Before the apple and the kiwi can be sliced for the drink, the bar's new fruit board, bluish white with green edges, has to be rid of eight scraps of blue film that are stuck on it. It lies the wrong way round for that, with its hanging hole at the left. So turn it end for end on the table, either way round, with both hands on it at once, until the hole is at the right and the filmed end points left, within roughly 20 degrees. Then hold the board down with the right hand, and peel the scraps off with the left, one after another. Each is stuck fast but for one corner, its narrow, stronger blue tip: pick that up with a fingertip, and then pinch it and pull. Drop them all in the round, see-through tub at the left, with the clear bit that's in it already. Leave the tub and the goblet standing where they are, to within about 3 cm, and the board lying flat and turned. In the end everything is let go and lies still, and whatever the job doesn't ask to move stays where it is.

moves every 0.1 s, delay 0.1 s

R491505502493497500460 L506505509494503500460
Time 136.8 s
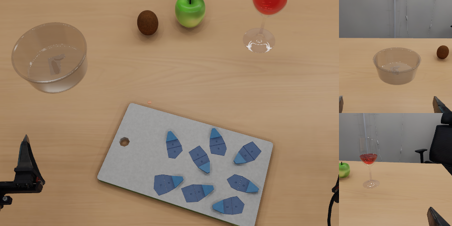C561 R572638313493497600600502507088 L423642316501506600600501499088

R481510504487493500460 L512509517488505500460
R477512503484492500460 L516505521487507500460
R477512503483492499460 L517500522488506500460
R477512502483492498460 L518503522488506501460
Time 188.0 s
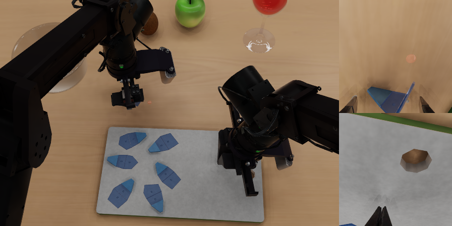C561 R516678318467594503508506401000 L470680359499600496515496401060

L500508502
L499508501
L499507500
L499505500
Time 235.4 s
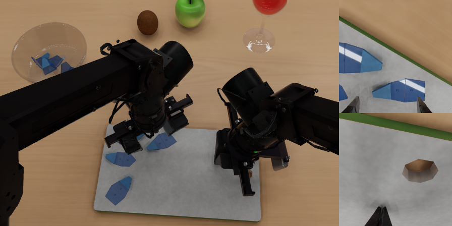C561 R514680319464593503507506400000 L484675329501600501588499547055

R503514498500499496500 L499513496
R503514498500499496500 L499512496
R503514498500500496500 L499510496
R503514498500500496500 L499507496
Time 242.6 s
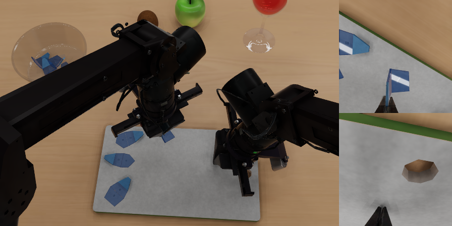C561 R514680319463593504507507401000 L488668329500600499588501547002

R505514498499500495500
R505514498499500495500
R505514498500500496500
R505514498500500496500
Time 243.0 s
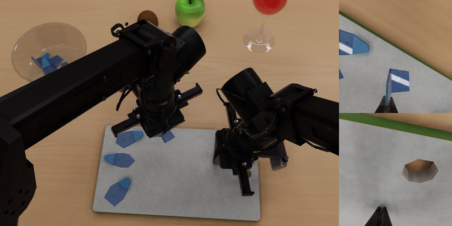C561 R514680319463593504507507401000 L488667329500600499588501547002

R502505499500500496500 L491493507501501500499
R500496500500500496500 L481487514502501500499
R500491500500500496500 L473484520503502500499
R501485499 L471485521503502501499
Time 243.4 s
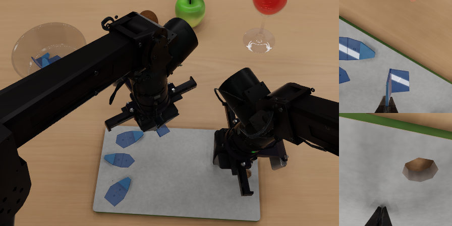C561 R514680319466594503508507401000 L484664332501600500588499547002

R497487499 L472489520503503501499
R493491498 L472490520503504501499
R489496498 L471491521503504501499
R489498498 L471491521504503501499
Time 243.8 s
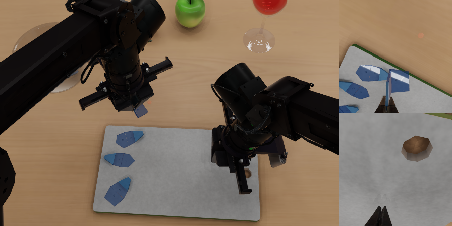C561 R512676318467594503509506401000 L474660341501600504589498545002

R489500498 L471492521503503501499
R489500498 L472492521503504501499
R489499499 L471493521503504501499
R488499500500502500500 L471495521502504502499
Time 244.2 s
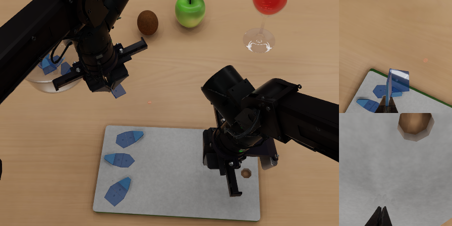C561 R508676317467594503509506401000 L463656349502600508590495544002

R488499500 L471496521502503502499
R488499500 L471497521502503502499
R488499500 L471498521502503501499
R488499500 L471499522502504501499
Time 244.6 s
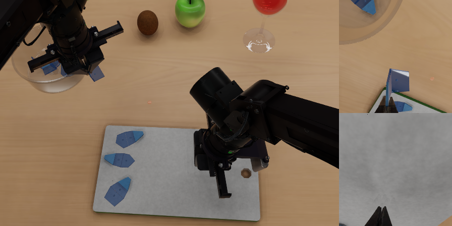C561 R504676317467594503507505400000 L452653357501599512591494542002

R488499499 L471500521502504501499
R488499499 L472502521502504501499
R488499500 L473503521502503500499
R488500500 L473504522502503500499
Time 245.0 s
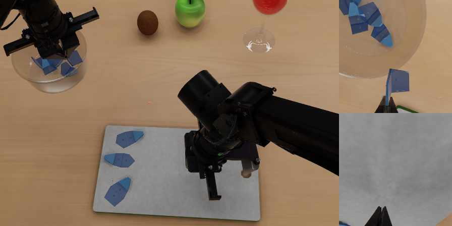C561 R500676316468595502508505400000 L441652366500599516592494539002

R490503500 L473506522502504500499
R492506500 L473508521502504500499
R496504501 L476512519502503500499
R498501502 L481514516502503500499
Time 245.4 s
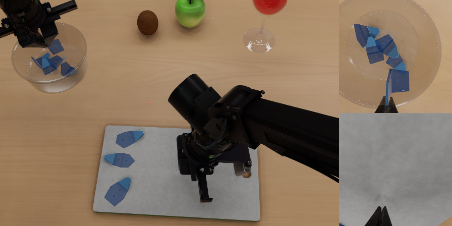C561 R497678315467595502507505400000 L430653374500598519592493537002

L487513515502503499499
L494508511502503499499
L495509509
L496510508
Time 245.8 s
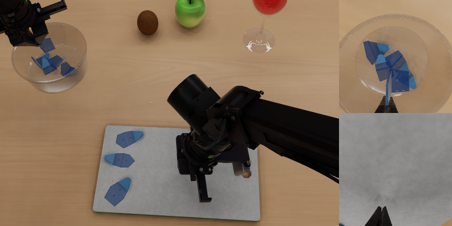C561 R497678315467594503507506400000 L425657377501598520593492536002

L495511508502502500499
L495510507
L496508507
L496506507
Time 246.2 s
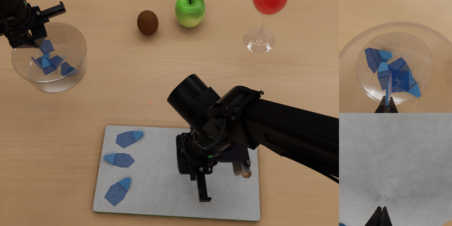C561 R497678316467594503507506400000 L423660379501598521593492535002

L496508506
L497509506
L499506505
L500504503
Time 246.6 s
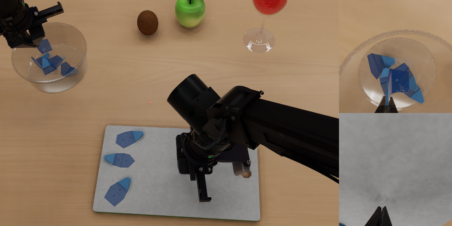C561 R497678316467594503507506400000 L422661380501598521593492535002

L500503503
L501503503
L501503503
L501503503
L500503502
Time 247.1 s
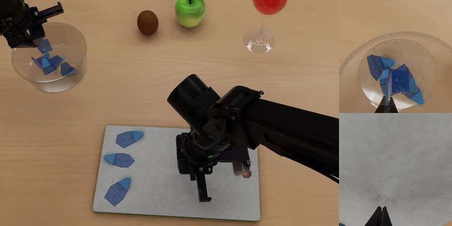C561 R497678316467594503507506400000 L422662381501598522594491534002

L500502501
hold
hold
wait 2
R499504499 L500497500501500500540
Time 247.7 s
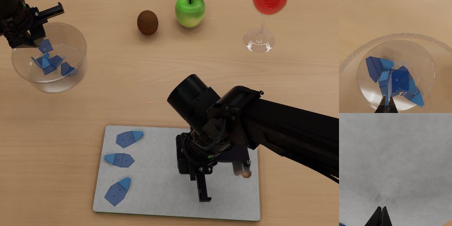C561 R497678316467594503507506400000 L422662381501598522594491534002

R497507499 L500493500501500500540
R498509499 L510488491499501500540
R500508499 L519484482498501500525
R501506500 L526487475497501500512
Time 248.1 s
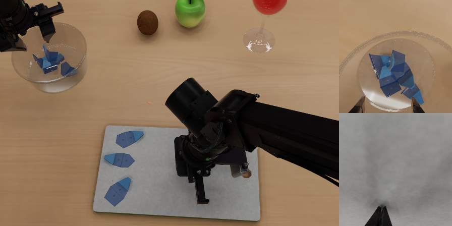C561 R496680315467594503507506400000 L423661379502598521594491533048

R500506500 L529489475497501500500
R500508500 L526495476497500501500
R500510500 L525498476497500501500
R500511500 L524500477
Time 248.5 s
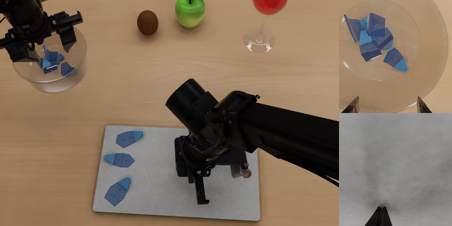C561 R496680315467594504507506400000 L434659370503599516595492530055

R500512500 L524501478498499501500
R500513500 L525503478498500501500
R500515500 L525506478498500501500
R500514500 L524507478498500501500
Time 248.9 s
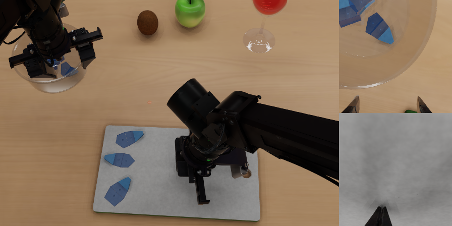C561 R496680315466594503507506400000 L444661361503599511595494529055

R500514501 L523507479498499501500
R500514500 L523507478498499501500
R500514500 L524508478498500501500
R500514500 L524508478498500501500
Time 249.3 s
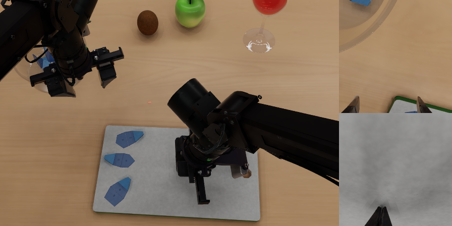C561 R496680315466594503507506400000 L453665352502600507596496528055

R500514500 L524508478498500501500
R500514500 L523508478498500501500
R500514500 L523509479498500501500
R500514500 L523510479498499501500
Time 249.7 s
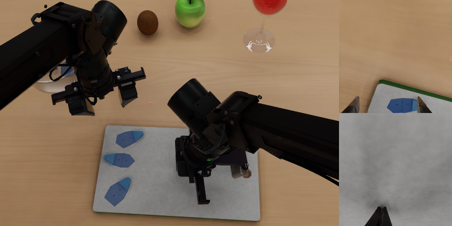C561 R496680315466594503507506400000 L463669343502600503596497526055

R500514501 L522510480498499501500
R500514500 L514506486
R500514500 L510506490499499500500
R500514500 L510507490
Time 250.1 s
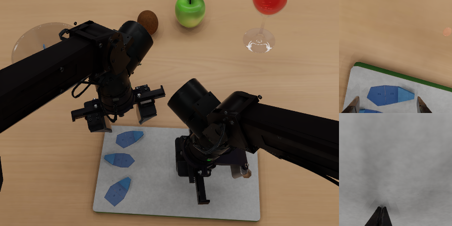C561 R496680315466594503507506400000 L470673336501600501597499525055

R500514501 L510507490499499500500
R500514500 L510505491
R500514500 L507504493499500500500
R500514501 L503506495
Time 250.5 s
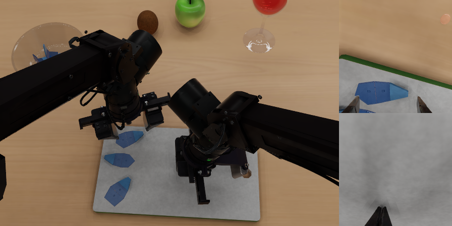C561 R496680315466594503507506400000 L473676334502600500597498526055

R500514500 L500508497
R500514500 L499508498
R500514500 L500507498
R500514501 L500508498
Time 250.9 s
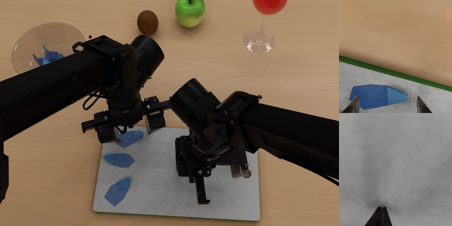C561 R496680315466594503507506400000 L474678333502600500597498525055

R500514500 L499506498
R500514500 L499504498
R500514500 L499504498
R500514500 L499504498
R500514500 L499504498
R500514500 L499504498
R500514500 L500504499
R500514500 L500504498
R500514500 L499504498
R500514500 L499504499
R500514500 L499504499
R500514500 L500504498
R500514500 L500504498
R500514500 L499502499499499501464
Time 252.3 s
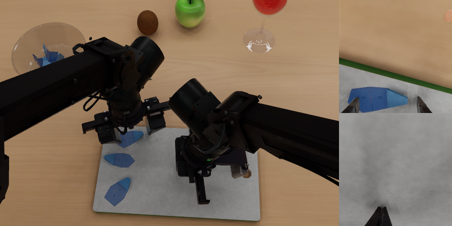C561 R496680315466594503507506400000 L474678333502600500597498525055

R500514500 L499501500499499501464
R500514501 L501501501499500500476
R500514500 L495501497498500503493
R500514500 L493499496498499503500
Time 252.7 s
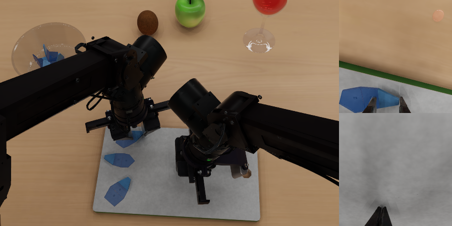C561 R496680315466594503507506400000 L476678334504600501597496525021

R500514500 L493496496498499503500
R500514500 L492493496498499503500
R500514500 L491491496498499503500
R500514500 L491493496499500503500
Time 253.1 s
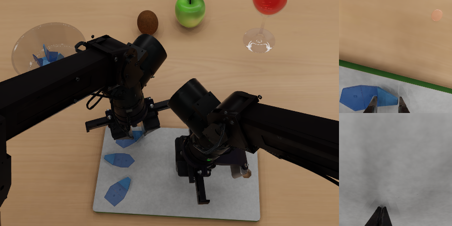C561 R496680315466594503507506400000 L476678334504600500597496525020

R500514500 L491495496499500503500
R500514500 L492496497499499504500
R500514500 L493497497499499504500
R500514500 L493497497499500503500
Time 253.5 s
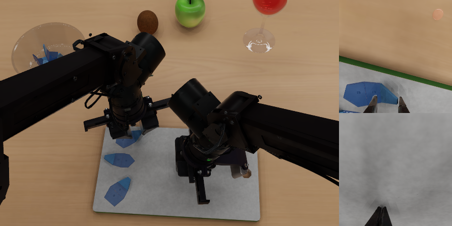C561 R496680315466594503507506400000 L475677333504600500597496526020

R500514500 L493498497499500503500
R500514500 L494498497499500503500
R500514500 L494499498
R500514500 L496500499
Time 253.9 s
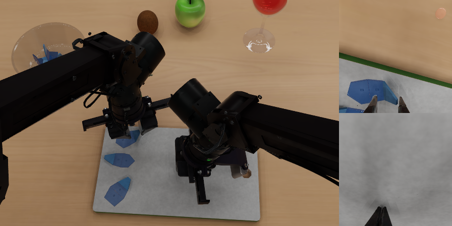C561 R496680315466594503507506400000 L474676333502600499597499526020

R500514500
R500514500 L505500502
R500514500 L504500502
R500514500 L504500502
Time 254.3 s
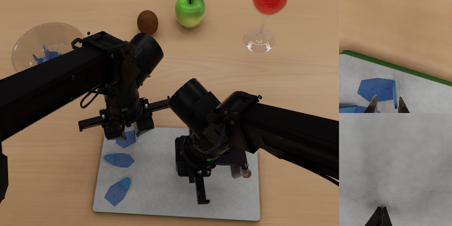C561 R496680315466594503507506400000 L473676332499600498597501526020

R500514500 L503500500
R500514500 L502500500
R500514500
R500514500
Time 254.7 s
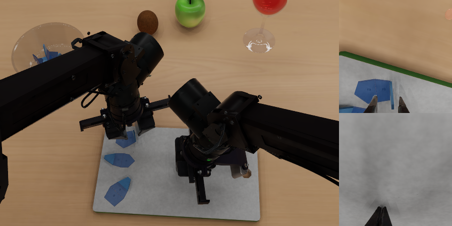C561 R496680315466594503507506400000 L473676333501600499597500526020

R500514500
R500514500 L502503500500500500481
R500514500 L502507501500500500481
R500514500 L501507500500500500493
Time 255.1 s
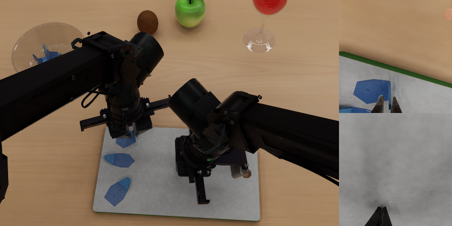C561 R496680315466594503507506400000 L474676333501600499596499526005

R500514500 L500506500
R500514500 L498501499
R500514500 L496496499
R500514500 L493492498
R500514500 L490487496
R501514500 L490477496
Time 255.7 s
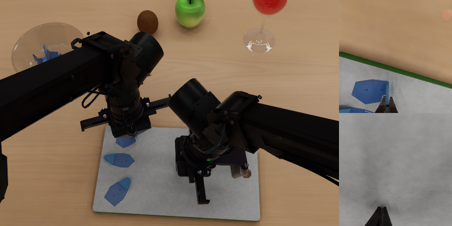C561 R495680316465594503507506400000 L473676333502600499596498526001

R502514500 L492469495
R502514500 L498479497
R503514500500499497500 L503486499
R503514500500499497500 L500498498
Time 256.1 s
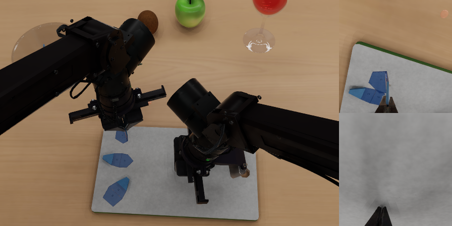C561 R495680316464593503507506400000 L471667333501600499596499527001

R503514500500500497500 L499500498
R503514499500500497500
R503514500500500497500
R503514500
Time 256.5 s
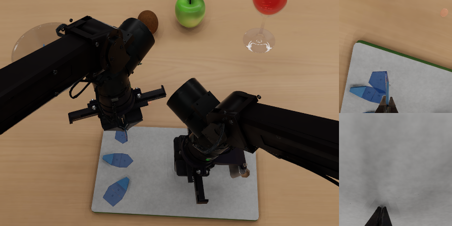C561 R495680316465593503507506400000 L471667332501600499596499527002

R503514500
R503514499
R503514500
R503514500
R503514499
R503514500
R503514500 L491493509501498500499
R503514500 L483486518502496500499
R503514499 L476482524503495500499
R503514500 L474484524503495500499
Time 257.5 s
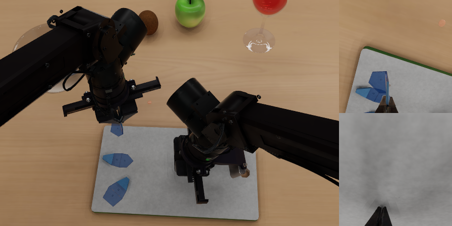C561 R495680316465593503507506400000 L468664336502600501596498529002

R503514500 L473486523502496500499
R503514500 L473487524502496501499
R503514499 L474487524502496501499
R503514499 L474488524502496500499
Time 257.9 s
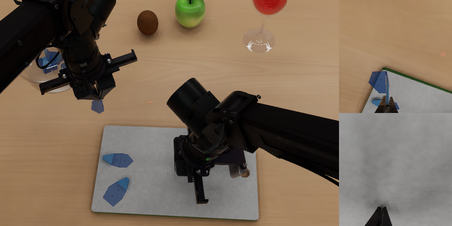C561 R495680316465593503507506400000 L458658346503600504594496535002

R503514500 L473489524503496500499
R503514500 L472490525503496500499
R503514499 L474492525502497500499
R503514500 L473494525502496500499
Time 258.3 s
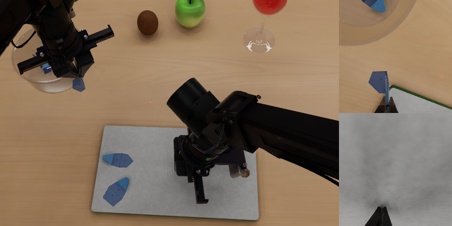C561 R495680316465593503507506400000 L449654356503600508591494540002

R503514500 L473499524502496500499
R503514499 L473502525502496500499
R503514500 L484502516
R503514500 L487506513501498500499
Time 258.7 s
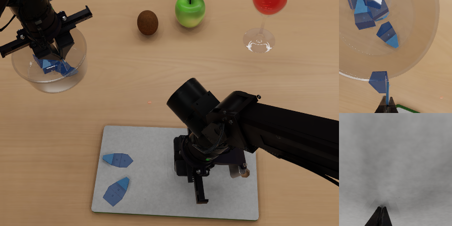C561 R495680316465593503507506400000 L439654365502599511589493545002

R503514500 L487508513502498500499
R503514499 L486510515502498499499
R503514500 L489506512502498500499
R503514500 L493505510502498500499
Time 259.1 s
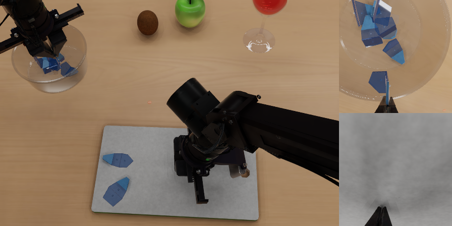C561 R495680316465593503507506400000 L434657369503599511588493547002

R503514500 L494506509
R503514499 L494508508502499500499
R503514499 L495507507502499500499
R503514500 L494505507
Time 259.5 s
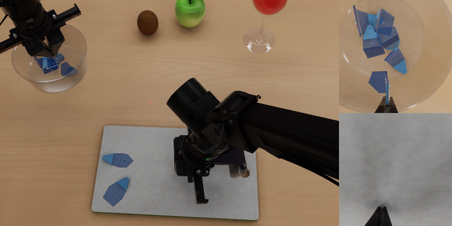C561 R495680316465593503507506400000 L433659372503599512587492548002

R503514500 L495505507502498500499
R503514499 L495506507
R503514500 L495505507
R503514500 L496504505
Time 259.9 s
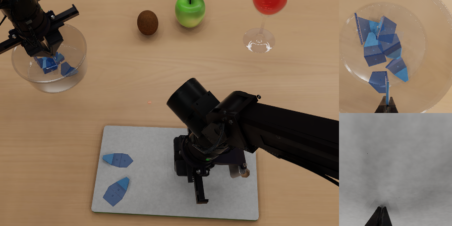C561 R495680316465593503507506400000 L431662373502599513587492549002

R503514499 L498501503
R503514500 L499499503
R503514500 L499499503
R503514500 L499498502
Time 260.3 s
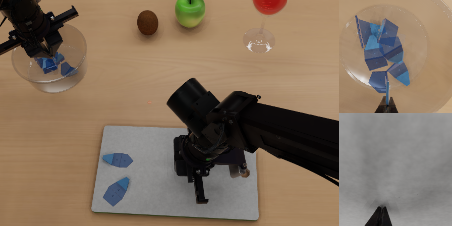C561 R495680316465593503507506400000 L431663374502599513587492549002

R503514499 L499498502
R503514500 L499499502
R503514500
R503514500
R503514500
R503514499
R503514500
R503514500
R503514499 L500496500501500500540
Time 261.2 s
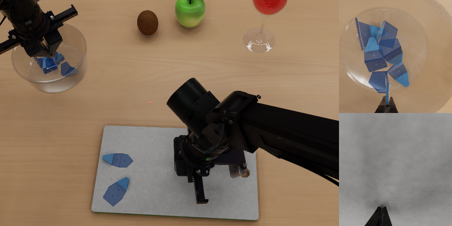C561 R495680316465593503507506400000 L430662374502599513587491549002

R503514499 L500492500501500500540
R503514500 L507489489500498500540
R503514500 L513487477498497499525
R503514499 L517490470498496500512
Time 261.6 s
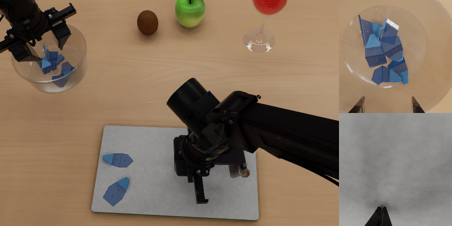C561 R495680316465593503507506400000 L431660372502599514586491551048

R503514499 L520493470498496500500
R503514500 L519498471499495500500
R503514500 L517501471499495500500
R503514500 L517504471499495501500
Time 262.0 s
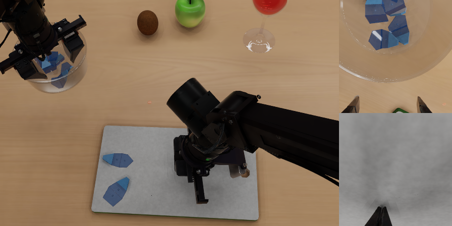C561 R495680316465593503507506400000 L438657360503599511583492555055

R503514499 L517505472498495501500
R503514500 L518507472498495501500
R503514500 L517508472498495501500
R503514499 L516509472499495501500
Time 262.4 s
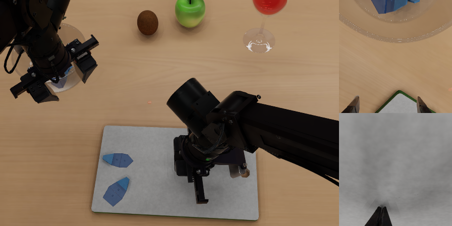C561 R495680316465593503507506400000 L445659348502600508581493559055

R503514500 L516510472499495500500
R503514500 L516511472499495500500
R503514499 L517511472498495501500
R503514499 L517511472498495501500
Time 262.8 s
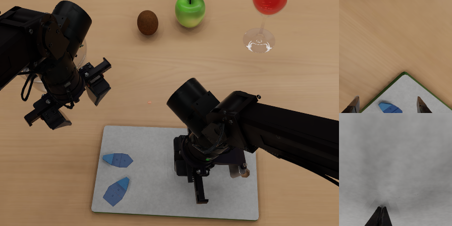C561 R495680316465593503507506400000 L451663337502600506577494563055

R503514500 L516511471498495501500
R503514500 L515511471498494501500
R503514500 L516511471498494501500
R503514500 L516511472499495501500
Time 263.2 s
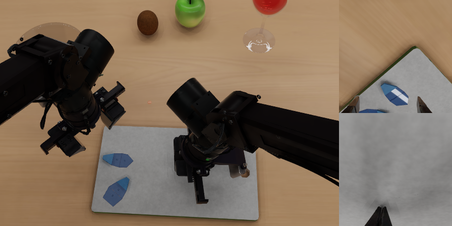C561 R495680316465593503507506400000 L458667325502600504574496567055

R503514500 L516512471499495501500
R503514499 L516513472498495501500
R503514499 L514513474498495501500
R503514500 L509509483499496501500
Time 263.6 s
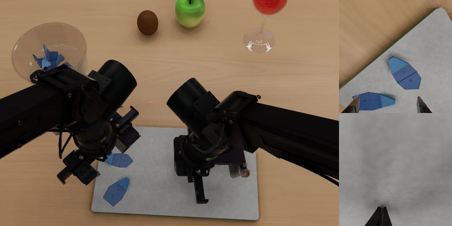C561 R495680316465593503507506400000 L465671315501600502571498571055

R503514500 L507509486499496500500
R503514499 L506510487499497500500
R503514500 L506510486498497501500
R503514500 L506508488
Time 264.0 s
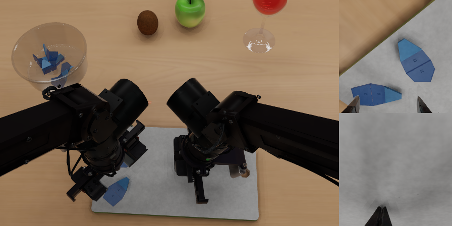C561 R495680316465593503507506400000 L467674309501600501568498573055

R503514500 L504507490
R503514500 L501508494
R503514500 L500509497
R503514500 L499509498
